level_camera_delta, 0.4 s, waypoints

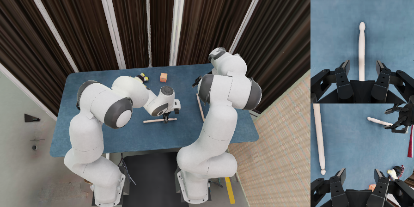R 287 980 725, -63 78 -5, -77 -63 -7, 58. L 61 1084 541, 0 100 1, 7 1 -100, 55. Camera 1135, 0 86 52, 100 1 0

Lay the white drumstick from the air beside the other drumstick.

R499500499499500499501 L508526505499499500501
